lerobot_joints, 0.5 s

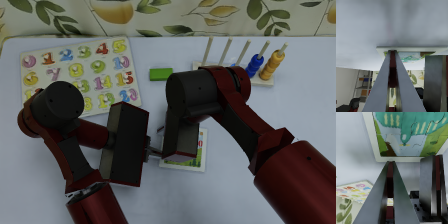R joints 8 133 66 36 -127 -56 -66, 511 94 28, 5 33 -94, -99 15 0, 0. L joints -129 -137 61 -96 9 126 -80, 455 98 21, -9 -71 -70, 99 -13 1, 0. Camera 327 106 655, 35 -4 -94, -4 -100 3
{"right_j1.pos": 8.4, "right_j2.pos": 133.4, "right_j3.pos": 65.5, "right_j4.pos": 35.6, "right_j5.pos": -126.6, "right_j6.pos": -55.9, "right_j7.pos": -66.2, "right_grip.pos": 0, "left_j1.pos": -128.7, "left_j2.pos": -136.8, "left_j3.pos": 61.2, "left_j4.pos": -96.2, "left_j5.pos": 9.4, "left_j6.pos": 126.3, "left_j7.pos": -80.3, "left_grip.pos": 0}

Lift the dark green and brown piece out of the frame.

{"right_j1.pos": 7.6, "right_j2.pos": 133.3, "right_j3.pos": 65.3, "right_j4.pos": 35.1, "right_j5.pos": -126.9, "right_j6.pos": -55.7, "right_j7.pos": -66.0, "right_grip.pos": 0, "left_j1.pos": -128.7, "left_j2.pos": -136.8, "left_j3.pos": 61.2, "left_j4.pos": -96.2, "left_j5.pos": 9.4, "left_j6.pos": 126.3, "left_j7.pos": -80.3, "left_grip.pos": 0}
